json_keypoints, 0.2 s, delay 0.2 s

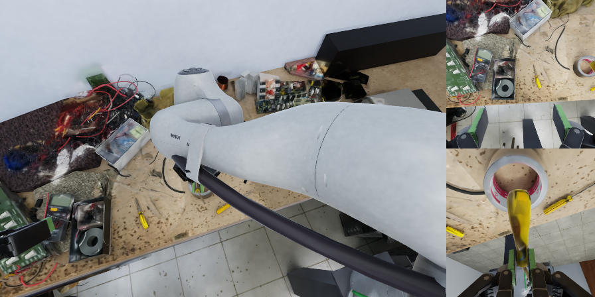R 419 92 142, -41 17 -89, -40 -92 1, 18. L 353 388 389, 47 -1 -88, 0 -100 1, 88. Camera 214 77 775, 43 -13 -89, -30 -96 0
{"right": {"points": [468.2, 72.1, 249.3, 426.1, 109.8, 141.7, 410.9, 74.7, 142.2]}, "left": {"points": [296.0, 389.2, 494.7, 352.3, 334.5, 389.2, 352.8, 442.0, 388.5]}}

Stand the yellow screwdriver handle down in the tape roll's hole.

{"right": {"points": [480.4, 70.5, 213.7, 432.6, 101.4, 107.6, 424.8, 82.9, 107.6]}}
